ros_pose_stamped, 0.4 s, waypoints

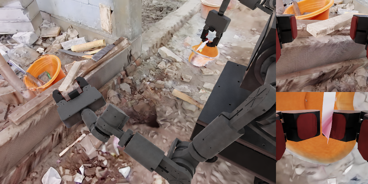R 413 -754 172, 12 -4 -99, 93 -34 12, 1. L 792 412 390, 85 -41 -31, -39 -91 15, 106. Camera 135 823 1058, 37 -61 -70, -84 -54 2
right_pose: {position: {x: 0.4126, y: -0.7543, z: 0.1719}, orientation: {x: 0.819, y: 0.571, z: 0.038, w: 0.049}}
right_gripper: {position: 0.0012}
left_pose: {position: {x: 0.7923, y: 0.4123, z: 0.3898}, orientation: {x: 0.802, y: -0.120, z: 0.559, w: 0.174}}
left_gripper: {position: 0.1060}

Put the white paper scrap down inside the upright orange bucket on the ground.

right_pose: {position: {x: 0.4129, y: -0.7548, z: 0.1746}, orientation: {x: 0.819, y: 0.571, z: 0.038, w: 0.050}}
right_gripper: {position: 0.0149}
left_pose: {position: {x: 0.7934, y: 0.4136, z: 0.3919}, orientation: {x: 0.802, y: -0.120, z: 0.558, w: 0.175}}
left_gripper: {position: 0.1056}
